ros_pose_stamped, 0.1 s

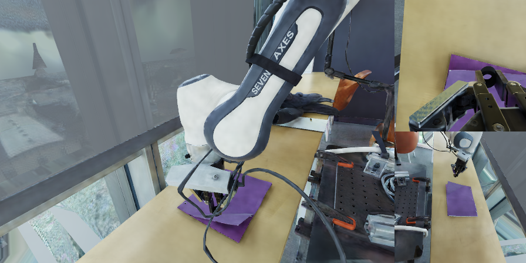R 542 261 114, -6 -3 -100, 96 26 -7, 20. Camera 316 579 517, 59 -70 -40, -79 -61 -9
pose: {position: {x: 0.5423, y: 0.2610, z: 0.1138}, orientation: {x: -0.606, y: -0.795, z: 0.031, w: 0.015}}
gripper: {position: 0.0201}

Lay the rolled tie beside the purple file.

pose: {position: {x: 0.5578, y: 0.2875, z: 0.0902}, orientation: {x: -0.601, y: -0.798, z: 0.028, w: 0.027}}
gripper: {position: 0.0000}
